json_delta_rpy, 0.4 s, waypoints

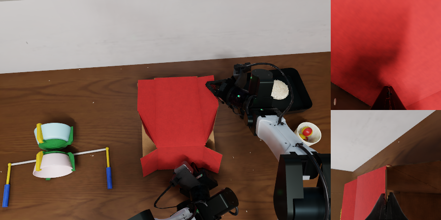R 534 -169 171, 69 63 -35, 3 -51 -86, 3. L 308 -101 47, 91 0 -41, 27 -76 60, 0. Camera 69 3 896, 47 -3 -88, -8 -100 -1

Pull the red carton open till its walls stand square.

{"right": {"position": {"x": -27.3, "y": 9.8, "z": -6.9}, "rotation": {"roll": -0.2, "pitch": 2.5, "yaw": 1.6}, "grip": 0.00}, "left": {"position": {"x": 5.3, "y": 8.8, "z": -11.7}, "rotation": {"roll": 0.2, "pitch": 2.2, "yaw": -0.1}}}
